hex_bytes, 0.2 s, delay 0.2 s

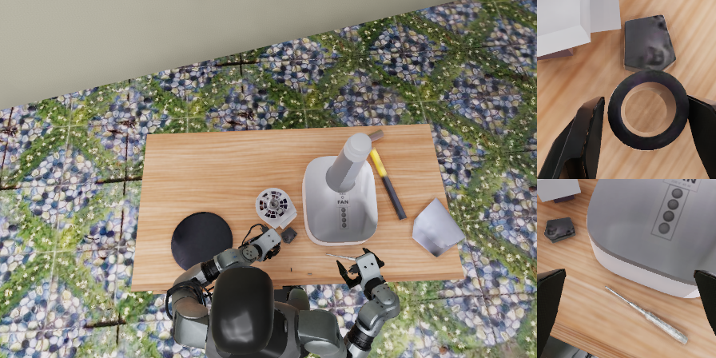R 235 989 109, -32 59 74, 92 1 39, 82. L 2 1114 173, 53 76 39, 59 0 -81, 50. Camera 1169, -1 94 34, 100 1 0

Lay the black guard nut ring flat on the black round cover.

8008008008008008000007B579D7BC7F18017FFE68
